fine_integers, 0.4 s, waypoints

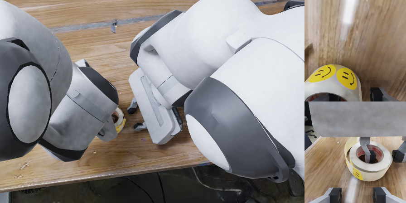R 439 34 18, -15 69 -71, 98 21 0, 38. L 473 103 19, 7 -34 -94, 98 21 0, 35. Camera 55 48 866, 45 -7 -89, -15 -99 0
43917,3384,1772,-15481,-19065,-6411,3794,47344,10347,1880,17900,22138,-3224,3495

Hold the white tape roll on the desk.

43778,3595,1867,-15481,-19065,-6411,3767,47144,10407,1883,17939,22153,-3245,0
